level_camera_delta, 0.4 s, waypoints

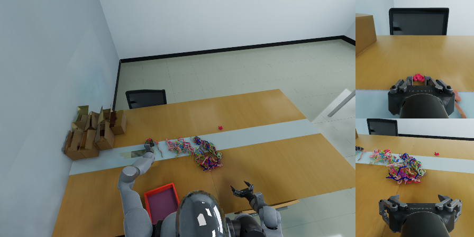R 391 1135 358, -22 59 78, 96 -2 29, 102. L -314 1301 839, -16 42 89, 98 0 17, 31. Camera 1308, -2 76 65, 100 3 0

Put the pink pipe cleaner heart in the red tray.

L500486496500500500469
